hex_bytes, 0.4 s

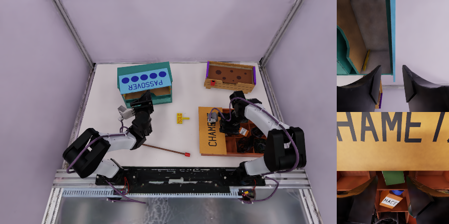R 289 893 395, -30 96 2, 3 -1 100, 56. L -118 744 516, -20 1 98, 0 -100 1, 40. Camera 954, -2 87 49, 100 2 0

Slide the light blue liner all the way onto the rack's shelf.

8068028028008008005FB8008008008008008008F5
